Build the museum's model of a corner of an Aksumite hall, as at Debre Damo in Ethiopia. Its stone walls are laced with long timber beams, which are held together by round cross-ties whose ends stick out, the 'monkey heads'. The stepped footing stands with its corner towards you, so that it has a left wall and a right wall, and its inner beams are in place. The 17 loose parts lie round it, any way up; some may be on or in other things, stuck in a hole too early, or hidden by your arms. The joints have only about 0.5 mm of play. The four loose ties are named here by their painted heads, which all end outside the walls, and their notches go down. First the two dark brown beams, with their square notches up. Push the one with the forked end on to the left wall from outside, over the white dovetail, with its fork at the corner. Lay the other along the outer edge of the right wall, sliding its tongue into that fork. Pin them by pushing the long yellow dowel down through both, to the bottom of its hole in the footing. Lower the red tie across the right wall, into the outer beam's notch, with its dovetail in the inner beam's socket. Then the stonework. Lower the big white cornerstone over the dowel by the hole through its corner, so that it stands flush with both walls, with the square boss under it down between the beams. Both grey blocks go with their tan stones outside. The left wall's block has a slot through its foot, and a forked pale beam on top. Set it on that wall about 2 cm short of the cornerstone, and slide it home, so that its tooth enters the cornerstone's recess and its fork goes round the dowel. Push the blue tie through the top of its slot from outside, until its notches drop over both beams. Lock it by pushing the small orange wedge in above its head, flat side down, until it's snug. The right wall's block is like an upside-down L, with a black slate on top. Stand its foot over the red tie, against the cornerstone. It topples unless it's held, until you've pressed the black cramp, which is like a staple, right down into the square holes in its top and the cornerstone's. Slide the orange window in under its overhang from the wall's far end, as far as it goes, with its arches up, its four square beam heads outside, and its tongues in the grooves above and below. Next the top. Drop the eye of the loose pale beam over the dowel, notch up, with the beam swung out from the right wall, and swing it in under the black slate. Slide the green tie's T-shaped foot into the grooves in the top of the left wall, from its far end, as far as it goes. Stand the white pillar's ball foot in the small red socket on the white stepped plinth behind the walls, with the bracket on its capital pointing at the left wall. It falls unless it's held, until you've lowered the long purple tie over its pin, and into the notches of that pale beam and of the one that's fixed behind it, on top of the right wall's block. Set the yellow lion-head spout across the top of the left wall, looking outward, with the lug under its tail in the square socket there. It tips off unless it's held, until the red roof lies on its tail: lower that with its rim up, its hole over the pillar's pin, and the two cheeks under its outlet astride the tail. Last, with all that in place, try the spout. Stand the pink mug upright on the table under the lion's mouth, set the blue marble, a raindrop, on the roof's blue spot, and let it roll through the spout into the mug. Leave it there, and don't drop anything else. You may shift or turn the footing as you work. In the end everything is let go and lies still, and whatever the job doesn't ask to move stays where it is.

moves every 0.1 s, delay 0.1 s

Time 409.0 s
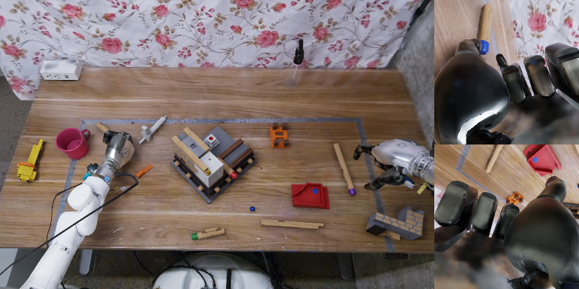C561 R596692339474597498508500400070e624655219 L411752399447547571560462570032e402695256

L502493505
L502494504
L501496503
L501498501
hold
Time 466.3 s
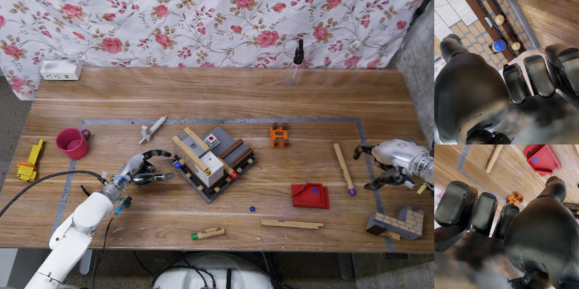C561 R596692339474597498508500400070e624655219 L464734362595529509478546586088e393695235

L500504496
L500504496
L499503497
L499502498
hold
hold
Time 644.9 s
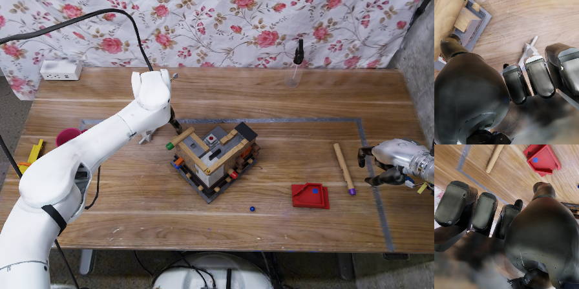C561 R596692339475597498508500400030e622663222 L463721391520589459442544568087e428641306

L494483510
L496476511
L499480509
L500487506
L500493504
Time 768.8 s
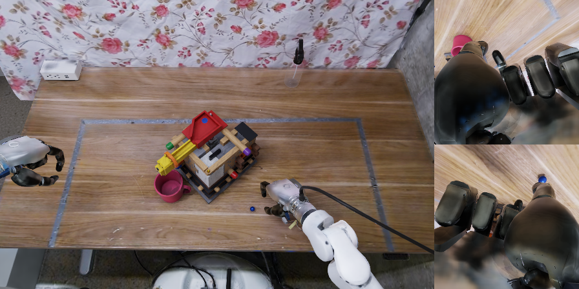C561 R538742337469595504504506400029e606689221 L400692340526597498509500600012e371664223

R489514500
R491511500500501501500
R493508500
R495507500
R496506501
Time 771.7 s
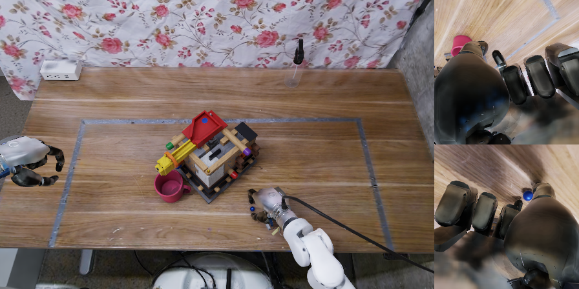C561 R530757337468595504503506400029e600695222 L400692340525597498509500600012e371664223

R499503499501500500472
R500503499500500500493
R501502499499500500493
R501502499499500500493
R501502499
R501502499
R501502499
R501502499
R501502499
R501502499
R501502499
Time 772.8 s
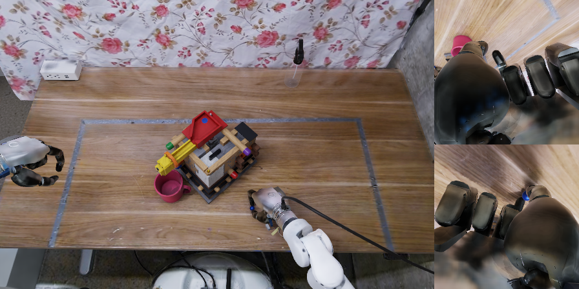C561 R529757337468594505503507400011e600695222 L400692340525597498509500600012e371664223

R501502499
R501502499
R501502499
R501502499
R501502499
R501492499
R501482499
R499473500
R497467503
R497477503
R498487503
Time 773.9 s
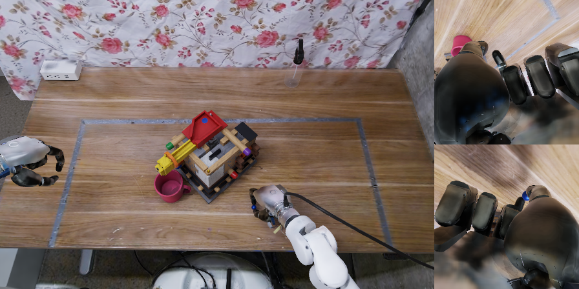C561 R530750336468595504503505400011e601694222 L400692340525597498509500600012e371664223

R498494502
R498494502
R498494502
R498495502
R499496502
R499497502
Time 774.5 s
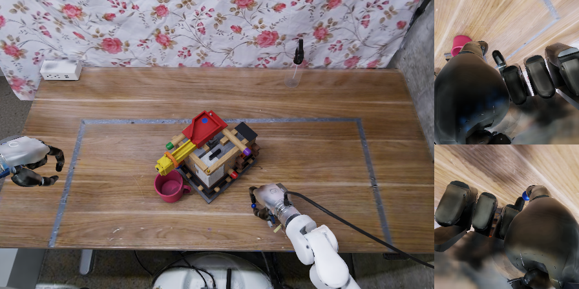C561 R530749336468595504503505400011e601694222 L400692340525597498509500600012e371664223

R500498501
hold
hold
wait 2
R494478507501500499493
R489457514
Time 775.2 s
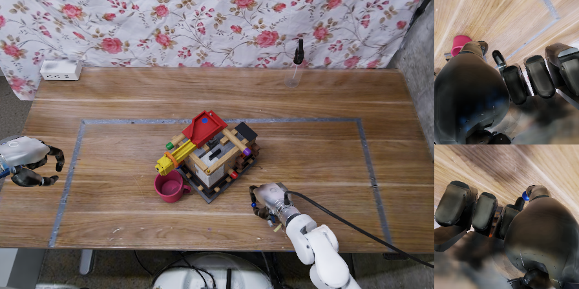C561 R530747337469595503503505400011e600694224 L400692340525597498509500600012e371664223

R482442523505501499493
R480443526507502498493
R476447527506502498493
R474448528506501498493
R473450531507501498493
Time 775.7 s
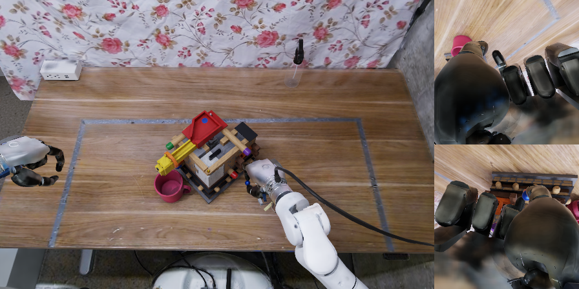C561 R521721349473596512500513401011e594697240 L400692340525597498509500600012e371664223

R472452532507502498493
R471457535507502498493
R469459537507502497493e472490552
R473469533506502497493e475488544
R475477529506502497493
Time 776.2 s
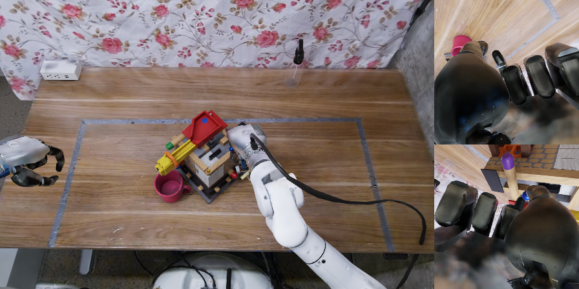C561 R509700366478594525497525403011e582696261 L400692340525597498509500600012e371664223

R478484526505502497493
R485490517503501498493
R485493519503502498493
R481496525504503497493
R475495529505502497493
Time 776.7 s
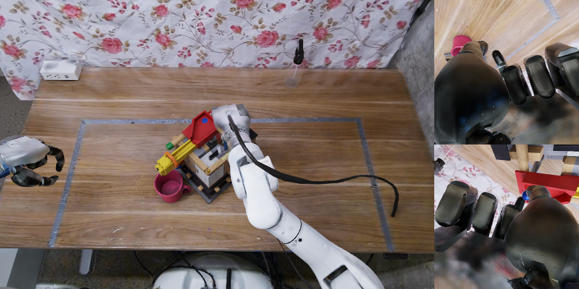C561 R500695377483593533494532406011e572692271 L400692340525597498509500600012e371664223

R484497520503501498493
R488506516502501498493
R489512516503501498493
R488514514
R491512512501501499493
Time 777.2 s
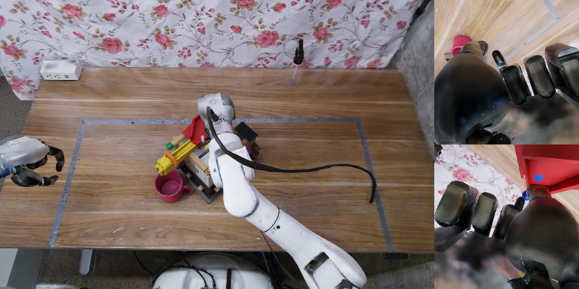C561 R493697386486592538494538407011e564691276 L400692340525597498509500600012e371664223

R493509510501502499493
R494508508
R495505505501500499493
R498505503
R499508501
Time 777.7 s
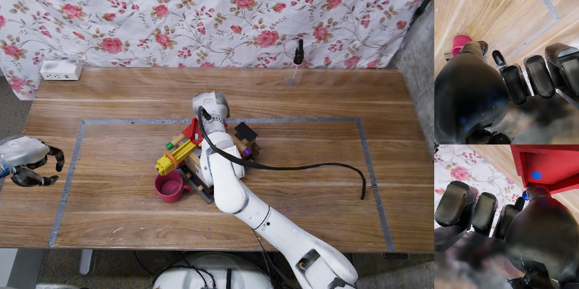C561 R491699390488591540493540408011e561691277 L400692340525597498509500600012e371664223

R500510500
R500508500
R500507500
R500507500
R500506499
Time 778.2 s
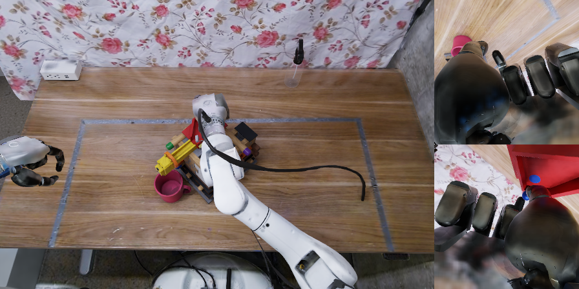C561 R491702390488591540494540408011e560691276 L400692340525597498509500600012e371664223

R500504499
R500502500
hold
hold
hold
hold
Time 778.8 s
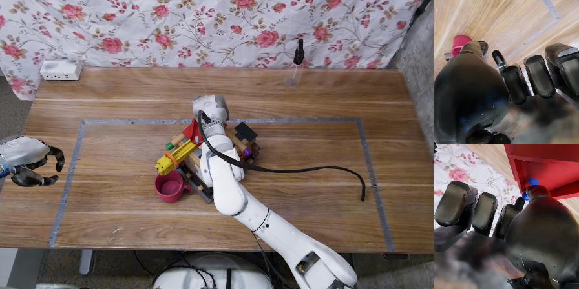C561 R491703390488591540494539408011e560692276 L400692340525597498509500600012e371664223

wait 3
R500502500
R500504500
R500506499
R500507499
R500507499
R501507500
R500505500
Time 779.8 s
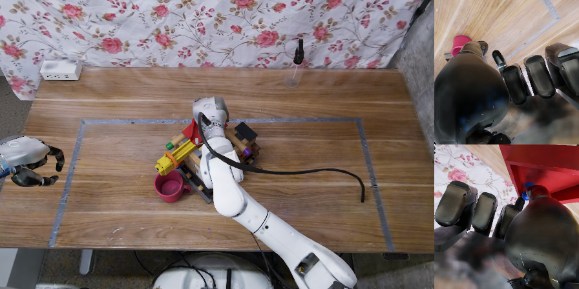C561 R491706390488591540494539408011e560692275 L400692340525597498509500600012e371664223

R501502500
R500500499
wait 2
R500500500500500500516
R500500500500500500516
R500500500500500500510
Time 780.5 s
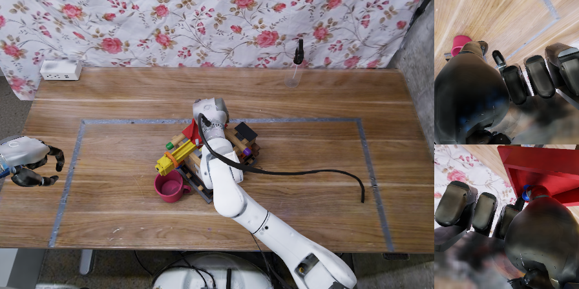C561 R491706390488591540493539408019e560693275 L400692340525597498509500600012e371664223

hold
R501496499
R501493498
R502487498
R502483498
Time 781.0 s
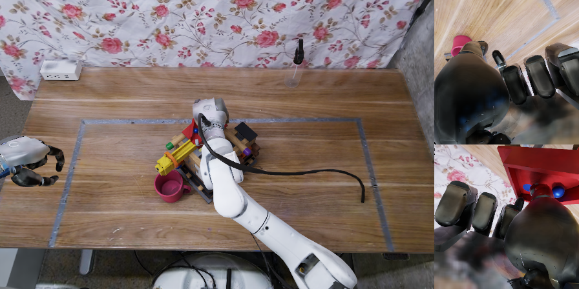C561 R491705389488591539494538408020e561692275 L400692340525597498509500600012e371664223

R502478497
R502477496
R502484498
R501493501
R501499501
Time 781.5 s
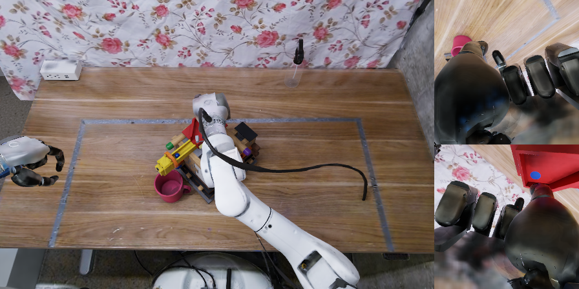C561 R491697387488591540493539408020e562691276 L400692340525597498509500600012e371664223

hold
hold
hold
hold
hold
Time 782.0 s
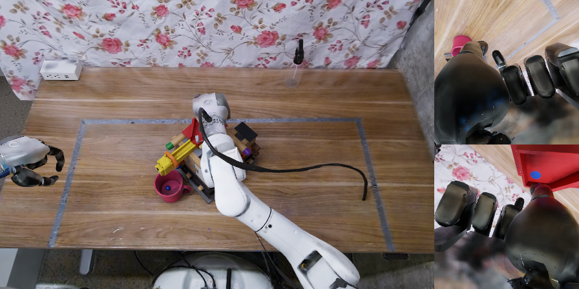C561 R491697387488591540494539408020e562691277 L400692340525597498509500600012e371664223

hold
R501492499
R502484498
R501477497
R500476497
R500477497
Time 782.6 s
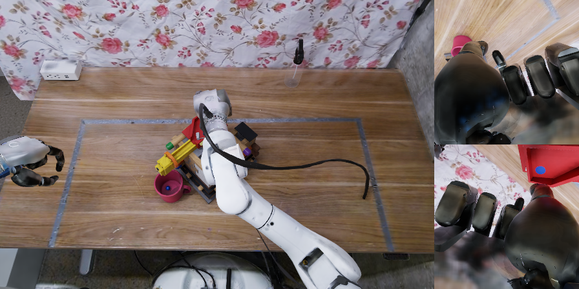C561 R492691386488591539493539408020e562689279 L400692340525597498509500600012e371664223

R500477497
R500477497
R500477497
R499485498
R498493499
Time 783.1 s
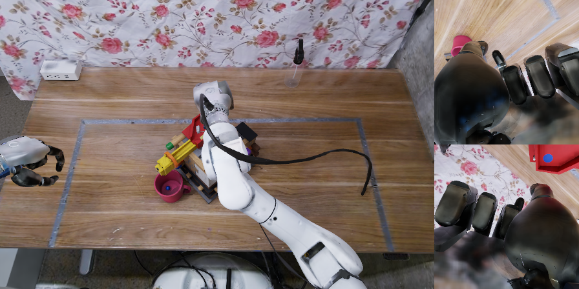C561 R493681385488591540493539408020e562686281 L400692340525597498509500600012e371664223

R498499499
R498499499
R498499499
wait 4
R513498493
R527496487498499500500
